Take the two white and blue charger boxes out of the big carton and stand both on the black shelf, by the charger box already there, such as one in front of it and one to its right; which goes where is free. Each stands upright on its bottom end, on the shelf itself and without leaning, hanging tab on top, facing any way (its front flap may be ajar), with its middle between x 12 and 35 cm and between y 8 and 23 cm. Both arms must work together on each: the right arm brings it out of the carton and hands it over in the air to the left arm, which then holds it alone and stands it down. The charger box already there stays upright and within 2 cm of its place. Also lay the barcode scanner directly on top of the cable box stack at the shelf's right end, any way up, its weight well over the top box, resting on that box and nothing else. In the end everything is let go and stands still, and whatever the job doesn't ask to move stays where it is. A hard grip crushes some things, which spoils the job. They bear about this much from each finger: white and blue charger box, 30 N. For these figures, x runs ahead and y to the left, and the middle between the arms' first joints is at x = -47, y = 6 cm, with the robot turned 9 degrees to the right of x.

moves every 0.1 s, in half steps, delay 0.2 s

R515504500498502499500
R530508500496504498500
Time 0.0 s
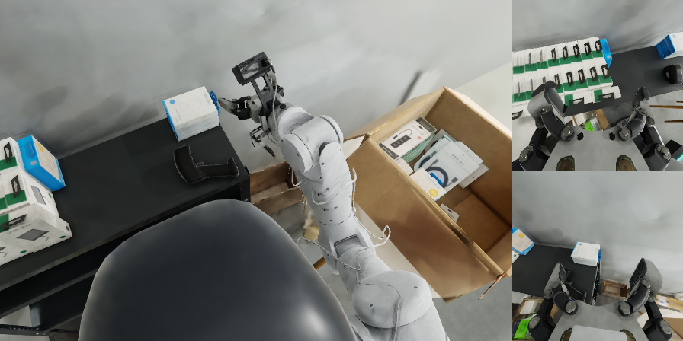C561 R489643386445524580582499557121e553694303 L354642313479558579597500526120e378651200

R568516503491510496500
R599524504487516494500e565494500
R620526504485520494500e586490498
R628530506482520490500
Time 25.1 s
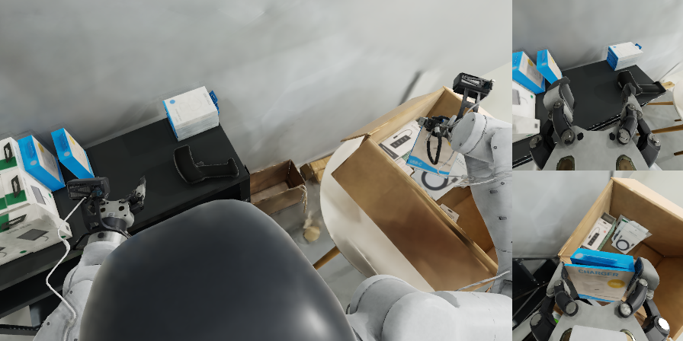C561 R611669376518572567596503471113e622657266 L420669337490523597599500510085e390675208

R366460522520462498490
R368464519518462499490
R369466515518462499490e489512536
R368468512520462500490e488512538
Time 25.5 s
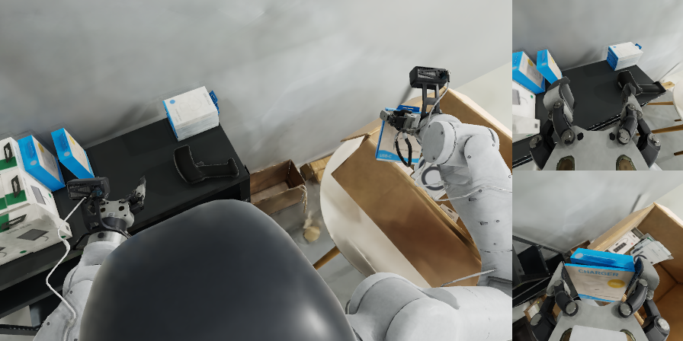C561 R584662380499562578600504498113e620661271 L420669337490523597599500510085e390675208

R365468509519464502490
R366474503516466503490
R367476499516466503490
R367480495516466503490
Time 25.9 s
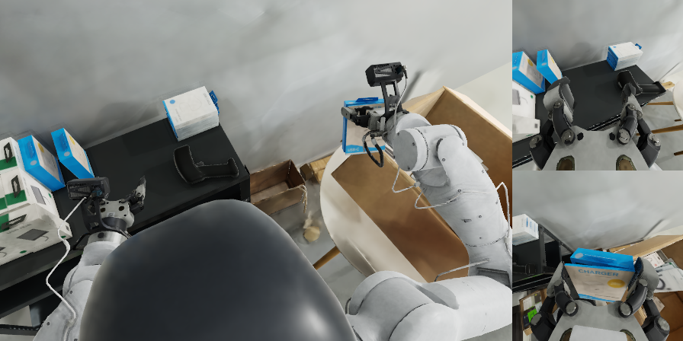C561 R558656383478551583597503524113e619660278 L420669337490523597599500510085e390675208

R366482492516468503490
R367488486514468504490
R367492484513468506490e488456552
R367494479513470506490e485442555
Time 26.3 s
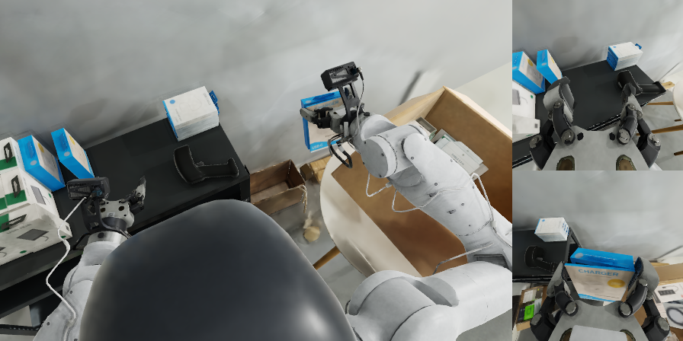C561 R530653381457541581589502546113e618652287 L420669337490523597599500510085e390675208

R368494478513470506490
R369496476510470507490
R372502477510468507490
R372506477511466505490
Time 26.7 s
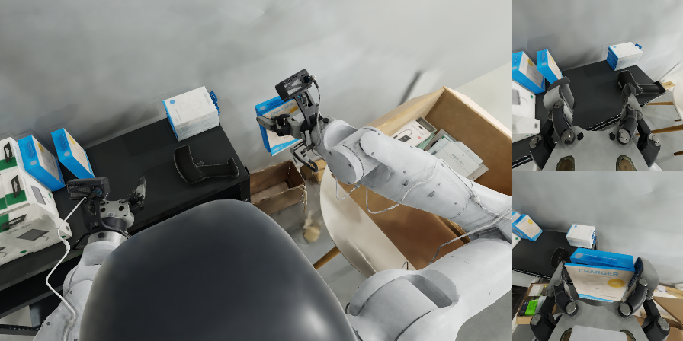C561 R499650376435528571574503567113e611634301 L420669337490523597599500510085e390675208

R372512477508466506490
R371508475508464508490
R370506474507462509490
R370506474507460509490
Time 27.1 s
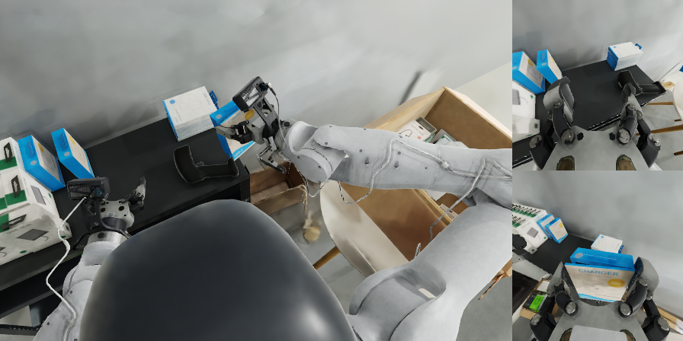C561 R472651371417519552554503584113e597618314 L420669337490523597599500510085e390675208

R370506474506458511490
R369506476505456513490
R369506476505454513490
R369508476505452513490
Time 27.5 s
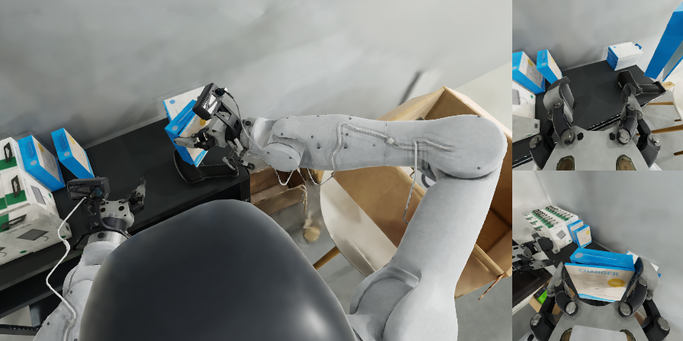C561 R449652365404510527528503596113e578616323 L420669337490523597599500510085e390675208

R370506474503454512490
R386506481502462512490
R402502484503466512490
R435500494503478508490
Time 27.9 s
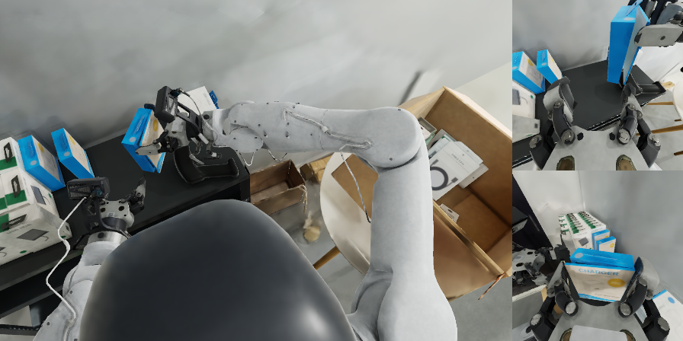C561 R423653359400501493493501600112e553621330 L420669337490523597599500510085e390675208

R458500497500488504490
R480494500
R492494499e486494496
R496494498e494490498
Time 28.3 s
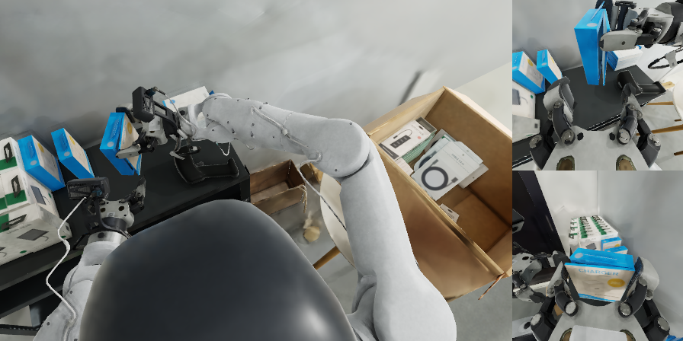C561 R414654358402498482482500598112e539628330 L420669337490523597599500510085e390675208

R496496498
R498494499
R500494500
R498494499
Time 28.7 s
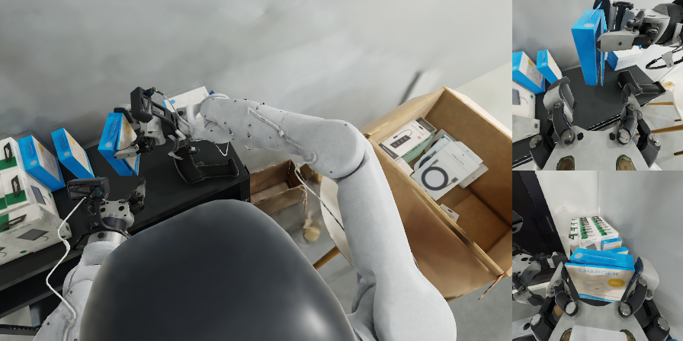C561 R414654358402497482482500598112e538627329 L420669337490523597599500510085e390675208

R498496499
hold
hold
hold
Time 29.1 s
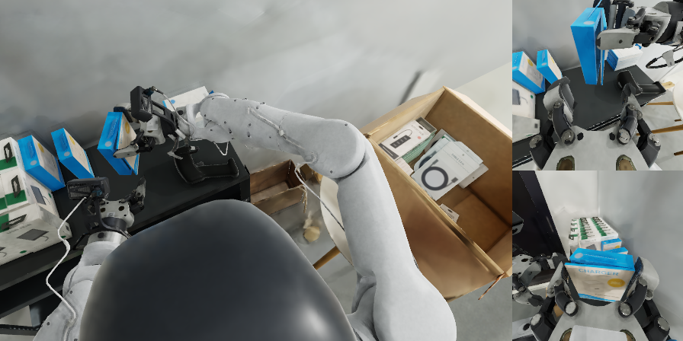C561 R414653358402497482482500598112e538627329 L420669337490523597599500510085e390675209

L499502506
L499504513
L496506529
L495508541
L491510551
L491512555
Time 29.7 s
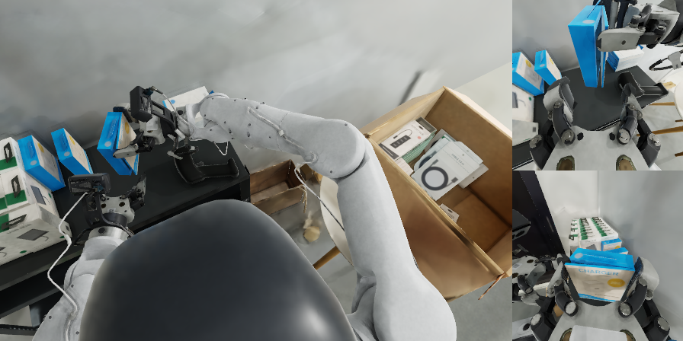C561 R414653358402497482482500598112e538627329 L419670344490523597599500511085e392676213

L492510549
L495508541
L496504529502500501494
L499502517502500501494
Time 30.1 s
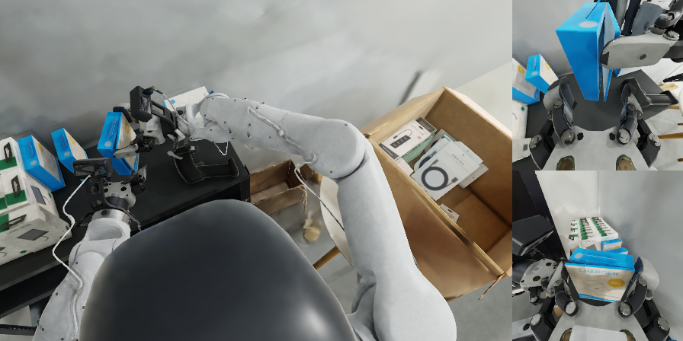C561 R414653358402497482482500598112e538627329 L417672352490523597599500511085e394677218

L500502509500500500487
L503500503500502500487
L504500502500502500487
L502500501500500500487
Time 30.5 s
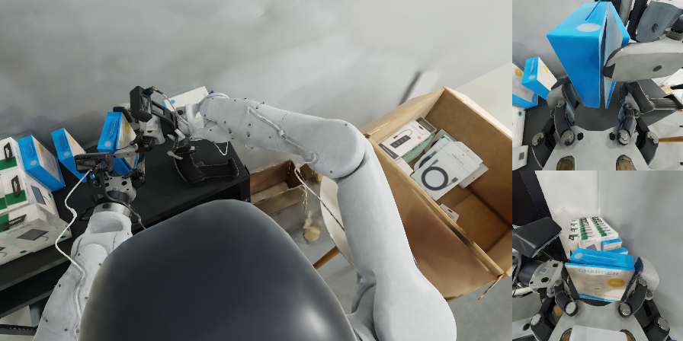C561 R414653358402497482482500598112e538627329 L417672354490522597599501510070e395677221

L499500502500500500487
L501500503500500500487
L502500501500500500487
L502500501500500500487
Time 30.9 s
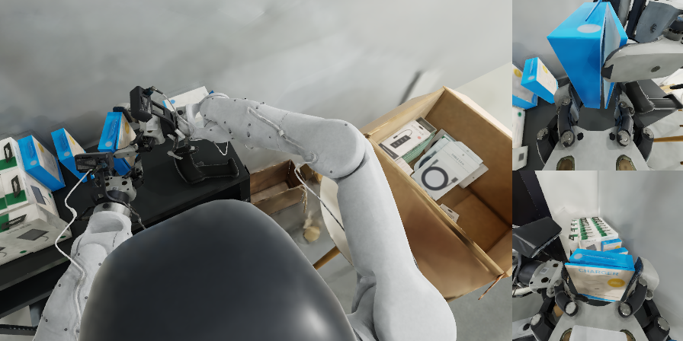C561 R414653358402497482482500598112e538627329 L417672354490522597599501510052e395677221

L500500500500500500487
L500500500500500500487
L500500500500500500487
L500500500500500500487
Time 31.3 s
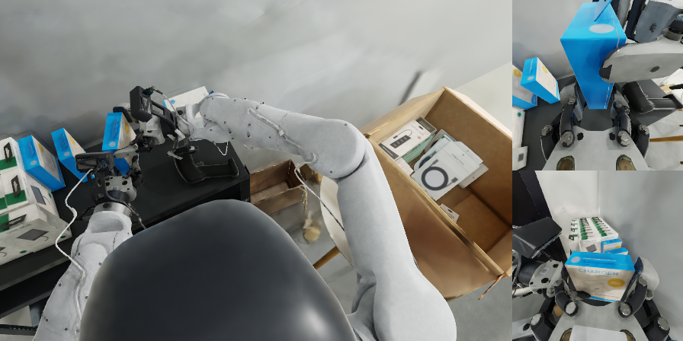C561 R414653358402497482482500598112e538627329 L417673354490522597599501510037e395677221

L500500500500500500494
R502500501500500500514 L500500500500500500494
R502500501500500500508 L500500500500500500494
R500500500500500500506 L500500500500500500504
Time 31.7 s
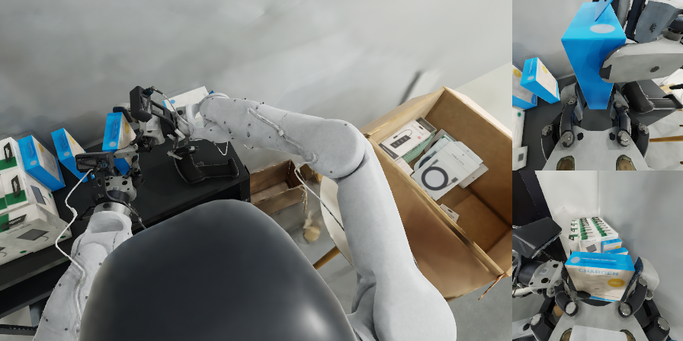C561 R414653358402497482482500598113e538627329 L417673354490522597599501510037e395677221

hold
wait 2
R506502501 L487500499
R514502502 L477500499
R532502507 L445502491500496500500
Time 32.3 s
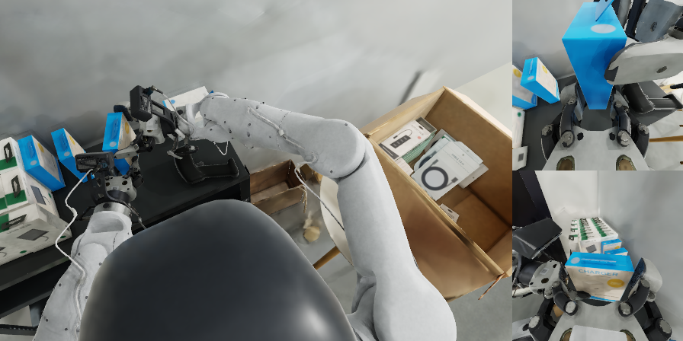C561 R415653358402497481481500598119e539627330 L416673354490523597600501510037e394676220

R544500510 L422508484500492500500
R547500512 L406532459500474500500
R542500509 L409552439500460500500
R530502506e518484499 L426568431499460502500
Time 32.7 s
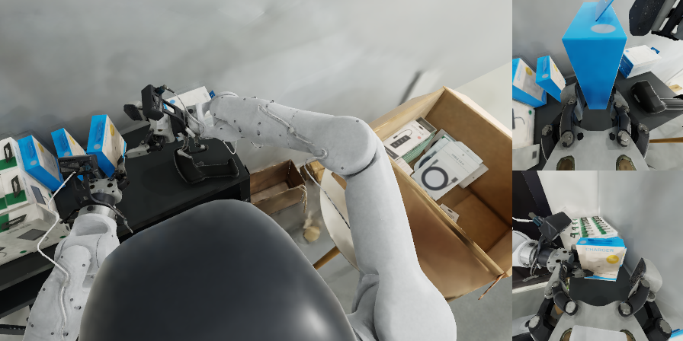C561 R422653359402497482482500598119e543626330 L402674350481522596598501519037e393677215

R518500504e507484499 L430570430499460502500
R506500501 L447576451498468499500
L465578470498480499500
L482572490498490499500e542540488
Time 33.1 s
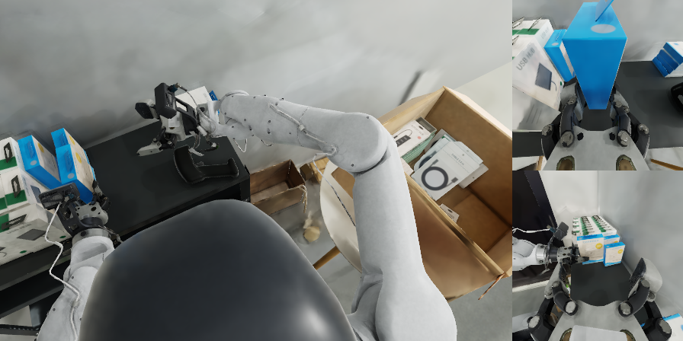C561 R426653360402497482482500598119e547624330 L388688338455521587589501546037e396681207

L491568500e544540493
L496546500
L494526498
L498508499
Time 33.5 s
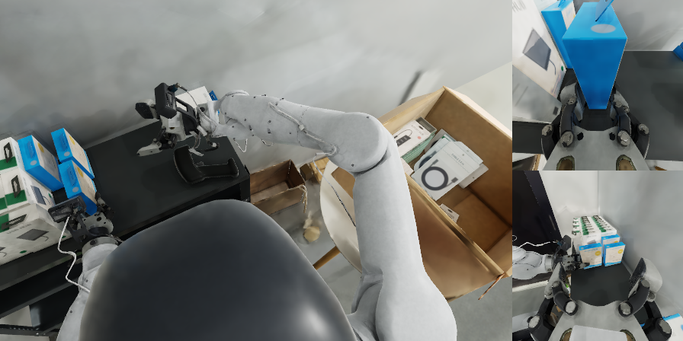C561 R426653360402497482482500598119e547624330 L385701337451523584587502550037e401687205

L498506499
Le512510497
Le512508498
hold
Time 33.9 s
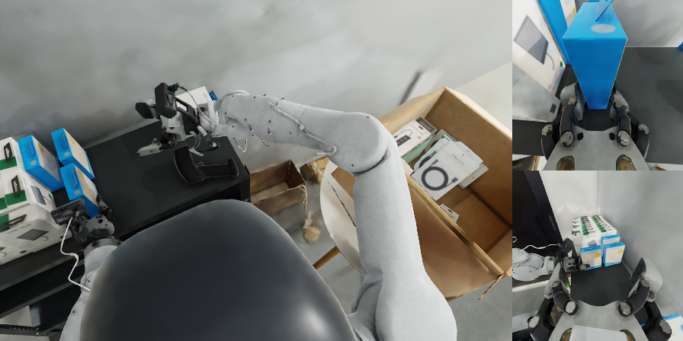C561 R426653360402497482482500598119e547624330 L385702337451522585587502549037e403688205

hold
hold
R504506502499506497500 L500500500500500500520
R506510501498512495500 L500500500500500500520
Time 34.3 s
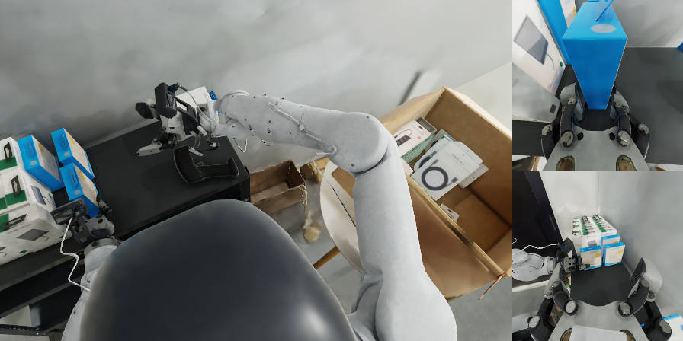C561 R426653360402497482482500598119e548623330 L385702337451522585587502550037e404689205

R515522500493524486500 L500500500500500500513
R520530500488534482500
R527532494485538478500 Le512510497
R527536492486540477500 Le514512497
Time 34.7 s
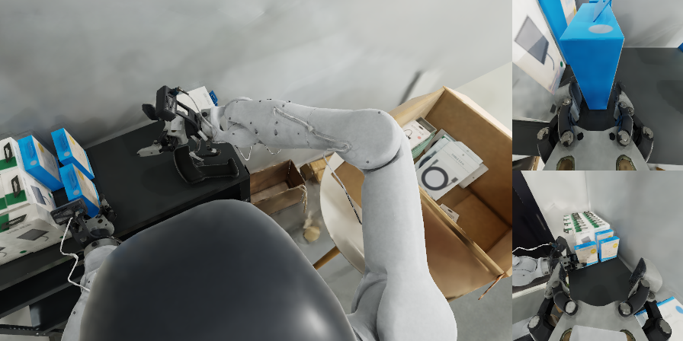C561 R429659362400507504505507600119e554618329 L385701337451522585587502550055e404689205

R528536490486542477494 L504502491
R526536490484542476494 L509498484
R524536489484540476494 L519492467
R522532490486540477500 L528488451
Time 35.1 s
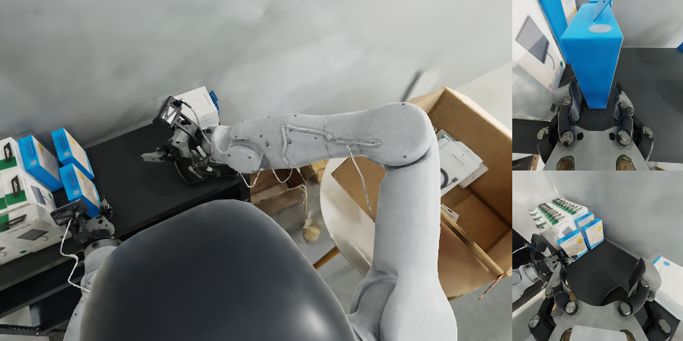C561 R435666363408524532536513593114e559612327 L386701335451522584587501550055e405689202

R521532487486542477500 L529478443498502499500
R519532486486540477500 L527470442494504498500e503498447
R518532488486540477500 L514442447491506496500e491486457
R519534491485542478500 L502426451488506493500
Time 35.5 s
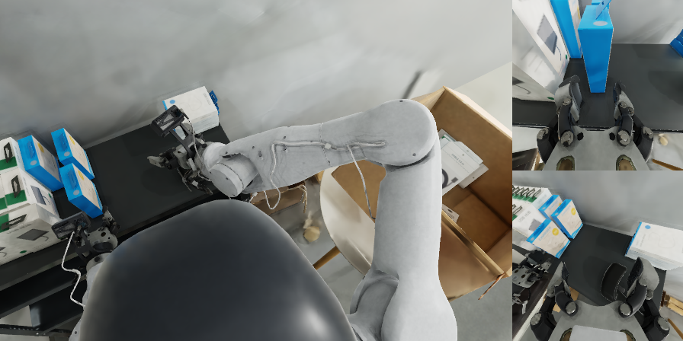C561 R441674364430544556566512574112e555609326 L391698325452525584587502549055e402687195

R517536490485542478494 L493406456487508494500
R517536492485542478494 L492400459485508495500
R512530492488534482495 L490398463488508497500e467464496
R509528495489528484500e427462468 L490406467490508498500e478474501
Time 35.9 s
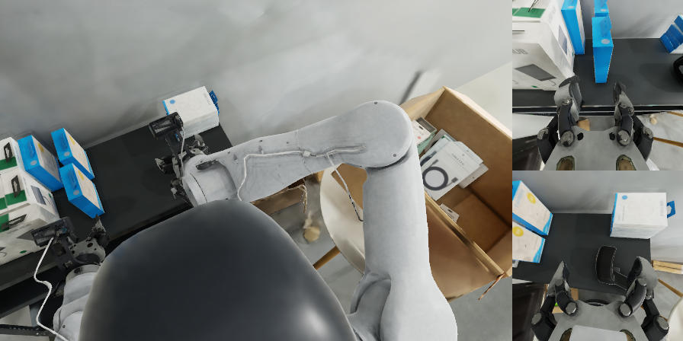C561 R448683363463562569590504544106e543608325 L392682314461541582590501543055e396680189

R507514503497520488500e442458468 L489426471493504497500
R505500509501512494500 L488434477494502499500
R503500503499506497500 L491456485
Re480474480 L491466492499502502500
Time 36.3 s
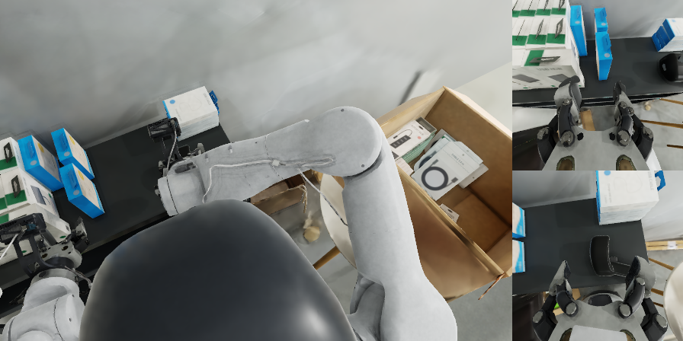C561 R449686363477567570595499532105e534605322 L392671308466549580592500539055e391674189

Re482474481 L495484496
R502494505 L492488499
L494494499
L494496498
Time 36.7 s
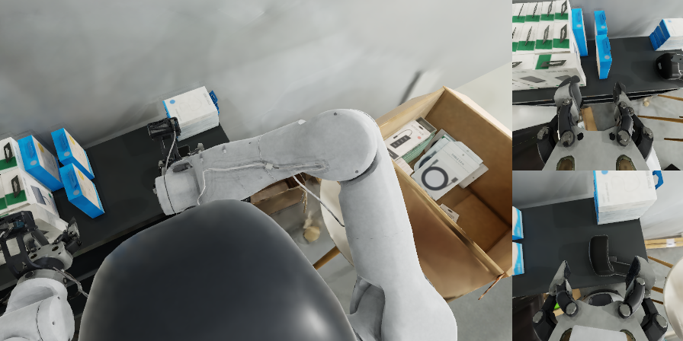C561 R449686363478567570595499531105e532602319 L391667308467549580592500538055e389672190

L494496498
L494496499
L498498499
hold
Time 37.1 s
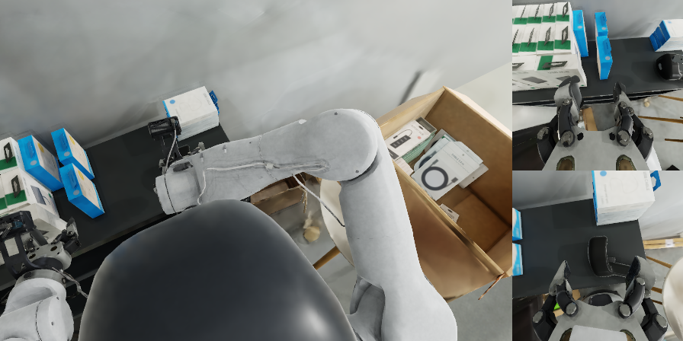C561 R450686363478567570595499531105e532602319 L391666308466549581592501538055e389672190

hold
hold
R498508506500500500492
R495518511500500500492
R492536523501500498480e466502487
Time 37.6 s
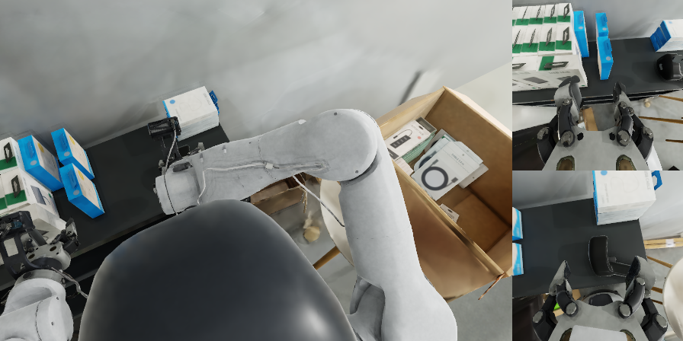C561 R449686363477567570595499531102e531603319 L390666307466549581592501539055e389672190

R488548532501502498484e453506482
R491542540503502497486
R491540542503500499493
R493538536500500500492
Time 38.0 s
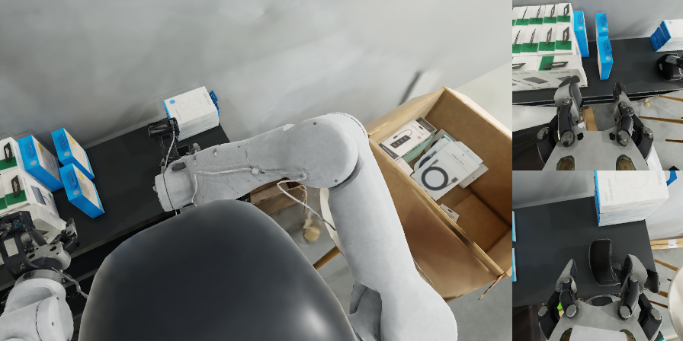C561 R446695370477567571595499531079e524605318 L390666307466548581592501539055e389672190

R495534531498502499495e468512488
R498522521e469500482
R500510515
R500500511503500499460
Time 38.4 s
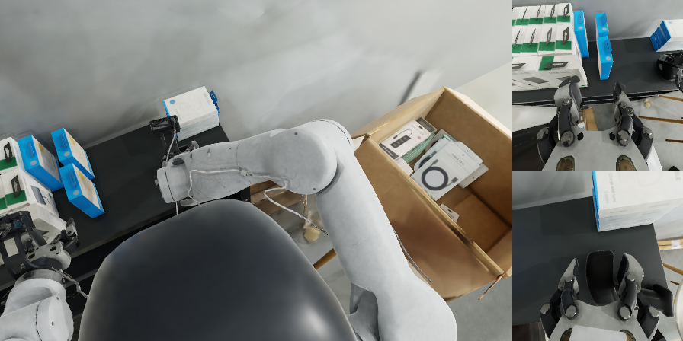C561 R445701374478568570595499531073e521608317 L390666307466548581592501539055e389672190

R500500504503500499460
R503504499501500498460
R503504499500500500461
R503504499500500500461
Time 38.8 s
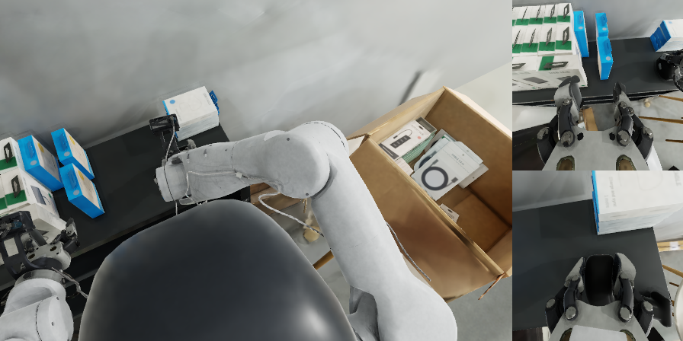C561 R444700376478567571595499531050e519608316 L390666307466548581592501539055e389672190

R503504499498500499461
R503504499
R503504499
R503504499
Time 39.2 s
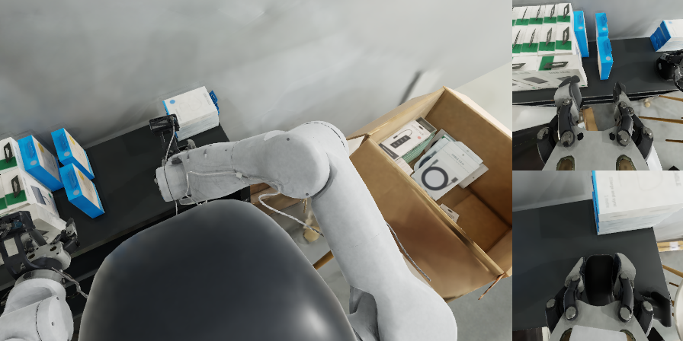C561 R444700376478567571595499531050e519608316 L390666307466548581592501539055e389672190

R503504499
R503504499
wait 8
R502490501
R500478504
R497442512
R490408522
R483384539507496503490e507442468
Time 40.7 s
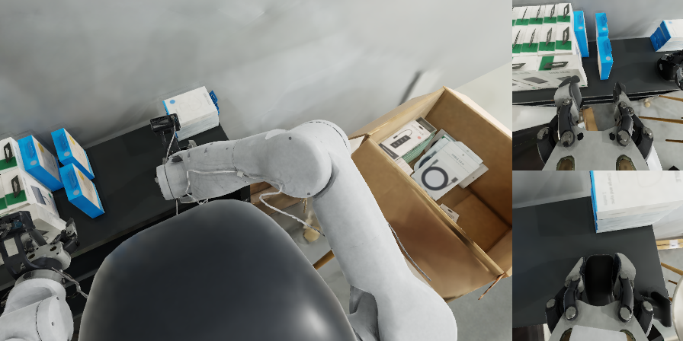C561 R446699375479570568595498531050e520605315 L390666307466549581592501539055e389672190

R481384544507494505490e507448468
R479398567509486504490
R475416583507480503490
R474442604506472502490
